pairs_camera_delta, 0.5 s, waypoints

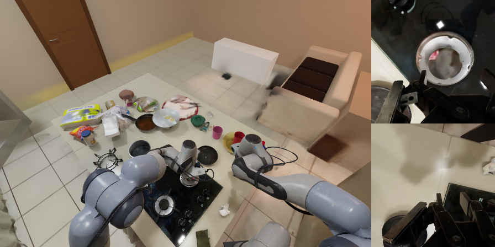R 308 302 994, 0 68 73, -45 65 -61, 35. L 24 342 1107, 2 68 73, -97 19 -15, 88. Camera 1139, 0 -68 -73

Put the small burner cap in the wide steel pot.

R: position x=+0 y=+0 z=+0 grip=-1 | L: position x=+5 y=+39 z=+53 rotation rx=+0.3 ry=-1.9 rz=-0.1 grip=-1
